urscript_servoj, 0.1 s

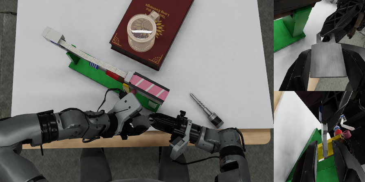R joints -10 -26 14 44 -78 -77 -33, 202 -57 101, 36 93 -3, 51 -17 84, 20. L joints -68 51 -95 -20 -91 19 6, 195 -26 115, 6 -72 -69, -82 -42 38, 42. Camera 125 -11 952, 18 -1 -98, -4 -100 0
servoj([-0.1806, -0.4529, 0.2480, 0.7627, -1.3540, -1.3485, -0.5685]) # right
rq_move(192) # right
servoj([-1.1850, 0.8975, -1.6653, -0.3524, -1.5931, 0.3291, 0.1037]) # left
rq_move(125) # left

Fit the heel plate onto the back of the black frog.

servoj([-0.1943, -0.4420, 0.2872, 0.7591, -1.3145, -1.3158, -0.5461]) # right
rq_move(189) # right
rq_move(255) # left
